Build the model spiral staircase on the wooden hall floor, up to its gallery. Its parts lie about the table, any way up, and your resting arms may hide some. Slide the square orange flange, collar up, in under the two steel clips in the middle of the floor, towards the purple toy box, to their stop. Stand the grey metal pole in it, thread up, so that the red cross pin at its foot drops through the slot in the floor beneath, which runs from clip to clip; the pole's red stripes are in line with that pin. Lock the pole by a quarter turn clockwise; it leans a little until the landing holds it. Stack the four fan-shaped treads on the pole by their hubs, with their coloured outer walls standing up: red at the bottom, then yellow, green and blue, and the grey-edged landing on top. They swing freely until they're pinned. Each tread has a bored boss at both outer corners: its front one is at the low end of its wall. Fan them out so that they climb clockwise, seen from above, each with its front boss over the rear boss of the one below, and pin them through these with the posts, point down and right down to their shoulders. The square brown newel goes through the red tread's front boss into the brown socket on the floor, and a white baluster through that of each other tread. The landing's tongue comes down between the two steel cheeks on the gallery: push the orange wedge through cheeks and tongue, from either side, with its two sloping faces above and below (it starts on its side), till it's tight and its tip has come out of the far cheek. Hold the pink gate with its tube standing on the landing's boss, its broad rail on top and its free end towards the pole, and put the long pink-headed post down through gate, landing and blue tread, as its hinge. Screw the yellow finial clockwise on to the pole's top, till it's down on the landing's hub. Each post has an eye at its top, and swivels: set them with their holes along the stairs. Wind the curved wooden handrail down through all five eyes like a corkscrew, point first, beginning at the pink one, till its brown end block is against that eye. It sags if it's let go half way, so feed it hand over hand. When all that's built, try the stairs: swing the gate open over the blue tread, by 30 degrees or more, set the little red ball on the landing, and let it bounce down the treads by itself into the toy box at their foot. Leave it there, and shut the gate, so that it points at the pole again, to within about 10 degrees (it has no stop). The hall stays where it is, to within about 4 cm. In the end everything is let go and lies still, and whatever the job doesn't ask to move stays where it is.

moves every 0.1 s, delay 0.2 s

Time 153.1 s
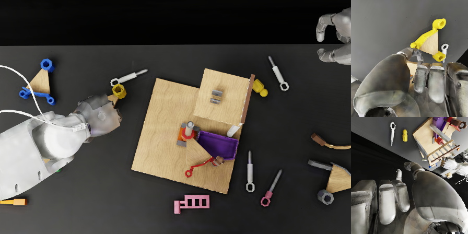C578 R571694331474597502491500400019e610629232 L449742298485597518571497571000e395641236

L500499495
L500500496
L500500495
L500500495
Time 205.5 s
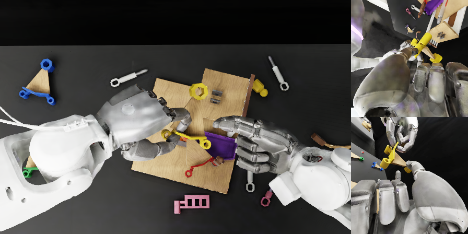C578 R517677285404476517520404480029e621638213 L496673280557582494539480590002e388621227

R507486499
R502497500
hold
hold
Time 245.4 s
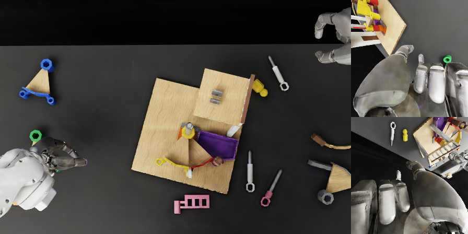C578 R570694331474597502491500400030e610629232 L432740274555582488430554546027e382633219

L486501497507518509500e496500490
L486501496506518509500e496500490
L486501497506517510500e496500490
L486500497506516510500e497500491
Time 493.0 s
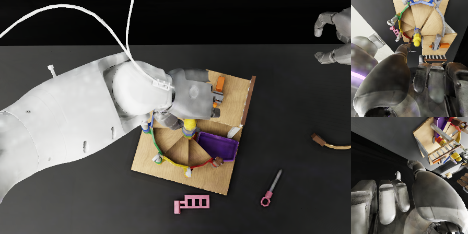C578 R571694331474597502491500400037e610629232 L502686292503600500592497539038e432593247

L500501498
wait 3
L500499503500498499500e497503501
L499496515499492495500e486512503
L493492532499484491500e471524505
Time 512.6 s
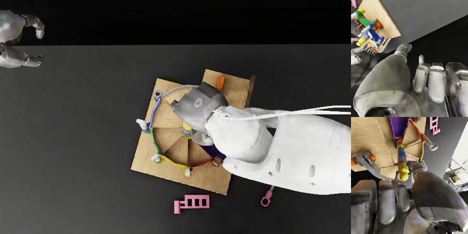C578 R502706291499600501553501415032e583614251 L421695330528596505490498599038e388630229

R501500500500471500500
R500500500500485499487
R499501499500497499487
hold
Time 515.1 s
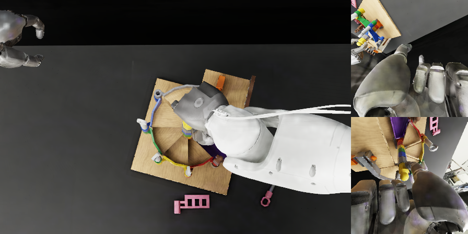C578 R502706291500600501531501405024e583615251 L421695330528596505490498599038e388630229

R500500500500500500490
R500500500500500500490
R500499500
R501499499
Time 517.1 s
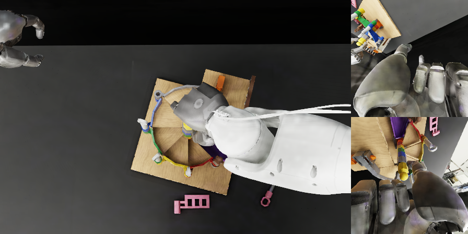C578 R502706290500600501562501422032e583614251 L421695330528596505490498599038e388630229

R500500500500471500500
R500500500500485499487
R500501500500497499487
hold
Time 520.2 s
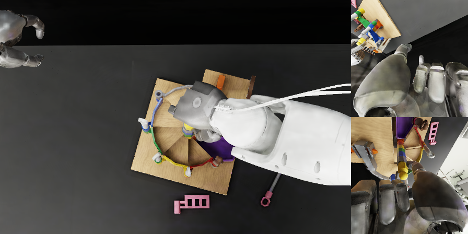C578 R502706290500600501560501420032e584614250 L421695330528596505490498599038e388630229

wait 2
R500500500500490500500
R500500500500480500500
R500500501500471500500
R499500500500464500500
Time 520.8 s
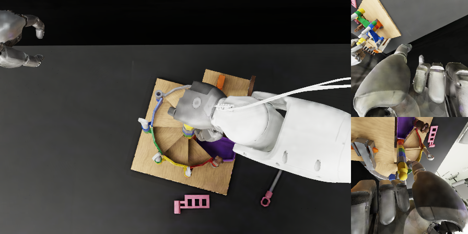C578 R502706290500600501572501430033e583614251 L421695330528596505490498599039e388630229

R499500500500469499500
R500501500500476499500
R499500499500488500487
R499500499500498500487
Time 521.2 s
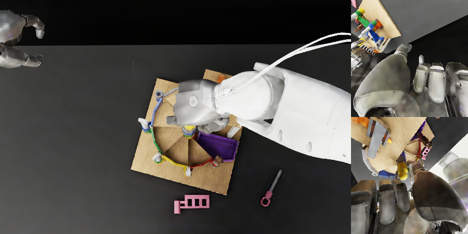C578 R503706291500600501596500470033e579614252 L421695330528596505490498599039e388630229

hold
hold
hold
hold
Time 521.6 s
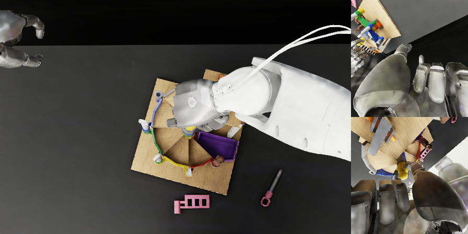C578 R503706290500600501596501472024e577615253 L421695330528596505490498599039e388630229

R500500500500500500479
R500500500500500500479
R500500500500500500479
hold
hold
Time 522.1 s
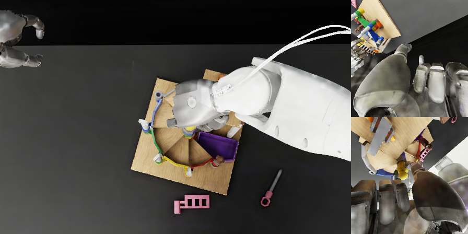C578 R503706290500600501595501470024e578615253 L421695330528596505490498599039e388630229

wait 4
R500500500500508500490
R500502500500517500490
R500500500500500500490
R500500500500500500490
R499501499500506500490
R500499500
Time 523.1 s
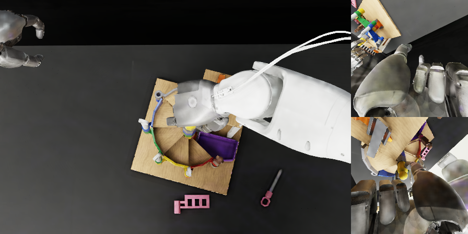C578 R502706290500600501592501461024e579614252 L421695330528596505490498599039e388630229

hold
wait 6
R500500500500500500514
R500499500500500500507
R500498500500500500516
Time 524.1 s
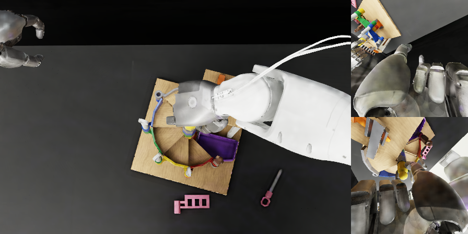C578 R502706290500600501592500460024e579614252 L421695330528596505490498599039e388630229

R501498500500500500512
R500498500500500500507
R500498500
R500487500
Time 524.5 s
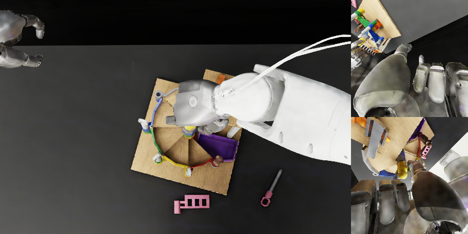C578 R503705290500600501592500460037e580613252 L421695330528596505490498599039e388630229

R500476500
R500467501
R500462500
R500465501
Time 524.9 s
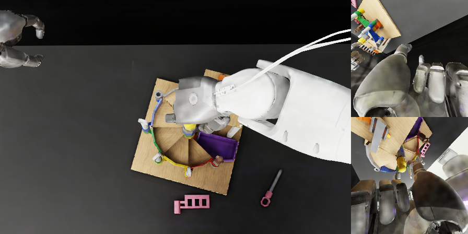C578 R503696290500600500592500460038e581608250 L421695330528596505490498599039e388630229

R500470501e501481492
R500485500e499488496
R500497501
hold
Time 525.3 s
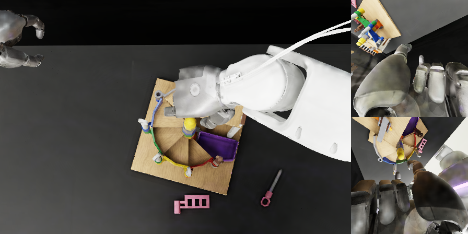C578 R503684290500600501592500460038e582602247 L421695330528596505490498599039e388630229

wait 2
L503506495499501500500e499503498
L509522482498503500500e495510493
L515540464496505500500e491518485
L519549450495506500500e488522477
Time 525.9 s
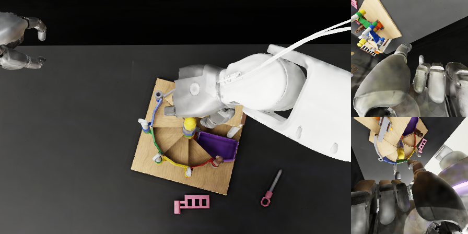C578 R502684290500600501592500460038e582601247 L423699327528596503492499600039e387633226

L521548441496507501500e487521471
L520540437497507502500e487517467
L517530440498506502500e488511467
L513521447499505502500e491505470
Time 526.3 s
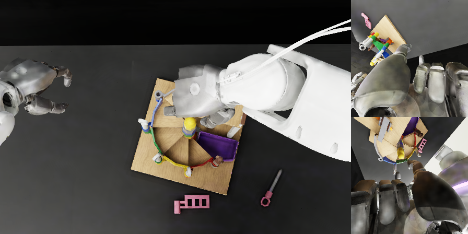C578 R502684290500600501592500460038e582601247 L432718303526596495503505600039e382640216

L509512460500504501500e493501477
L505506476500503501500e496500486
L502502491e499500495
hold
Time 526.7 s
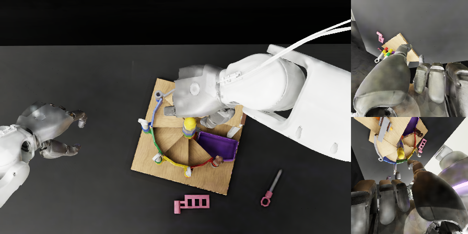C578 R502684290500600501592500460038e582601247 L437723286524597493510505599039e379642207

hold
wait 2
L504505497e500502501
L518517489502501500500e502508503
L537530477504502499500e505516506
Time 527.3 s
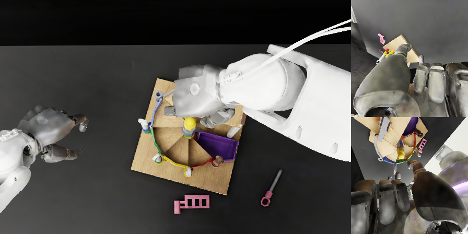C578 R502684290500600501592500460038e582601247 L438724285524597492510505599039e379644206

L552537463503501497500e507524506
L562535452503499494500e510530503
L566527444502497490500e511534498
L564515442500495487500e511533493
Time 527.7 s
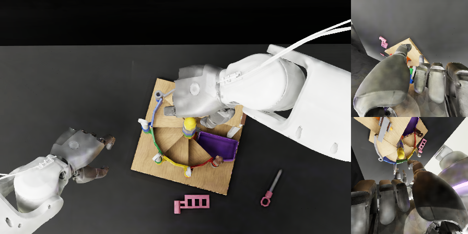C578 R502684290500600501592500460038e582601247 L458738270528596499510498599039e382652207

L555506446499493486500e511529490
L541499457498493488500e509523489
L523497474498495493500e505514492
L508499491499498498500e502505497
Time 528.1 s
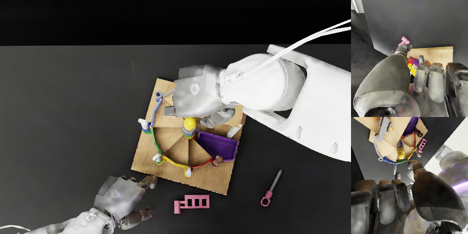C578 R502684290500600501592500460038e582601247 L481742248545589502500498600039e385663205

L502500499
hold
hold
hold
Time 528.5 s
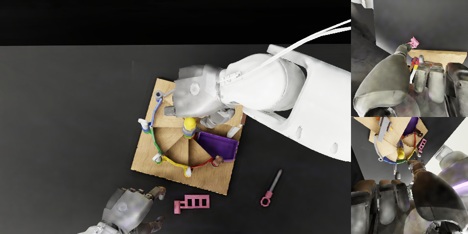C578 R502684290500600501592500460038e582601247 L483741246547588502499499600039e388668204

L506507500e505508502
L518519501e515521505
L521519500e517523505
L512508499e509511502
L502502500
hold
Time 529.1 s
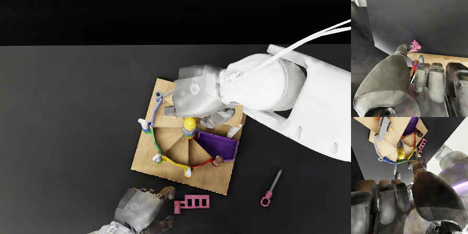C578 R502684290500600501592500460038e582601247 L490747246547588502499499600039e391673205

hold
hold
L501501500500500500514
L501503499500500500514
L502503499500500500507
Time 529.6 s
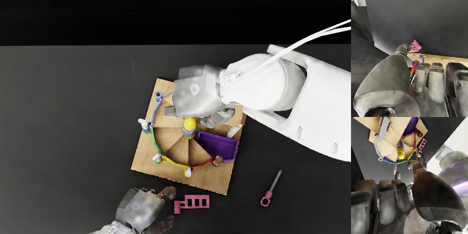C578 R502684290500600501592500460038e582601247 L490748246547588502499499600045e392673205

L502502500
L501502500500500499496e502506489
L501503499e502507486
L501505496
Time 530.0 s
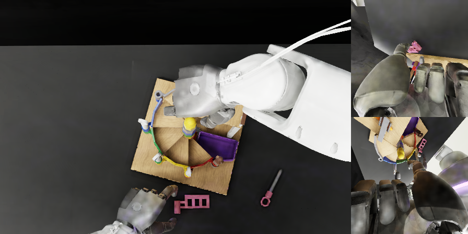C578 R502684290500600501592500460038e582601247 L490749246548588502498498600051e393675204

L502504499
L502503500
hold
L501502500e503506489
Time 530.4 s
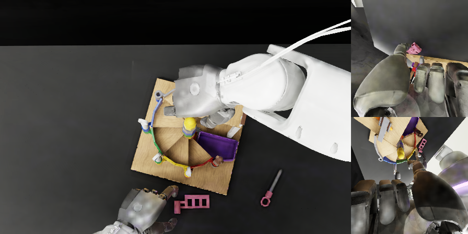C578 R502684290500600501592500460038e582601247 L491750246548588502498499600050e393676201

L502503500e504507487
L502504497
L502503499
L502503499
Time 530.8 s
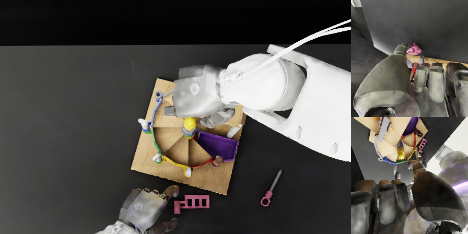C578 R502684290500600501592500460038e582601247 L491752245548588502498499600050e394678198

L501502500
L501502500500499500494e503505490
L502503500500499500494e504507488
L503504497
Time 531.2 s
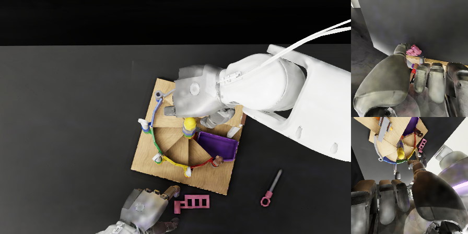C578 R502684290500600501592500460038e582601247 L492752246547588503498498600046e395679198

L502503499
L501502500
L502502500
L502503500e504505492
